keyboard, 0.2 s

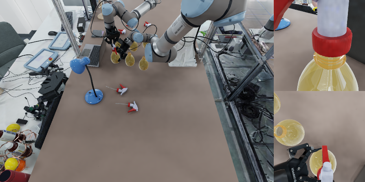R -210 824 1060, 0 100 0, -89 0 -46, 17. L -208 982 1060, -63 57 -52, -63 1 77, 81. Camera 1009, -1 82 58, 100 1 0

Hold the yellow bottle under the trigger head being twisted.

R> f3 w2 x17 L> x21
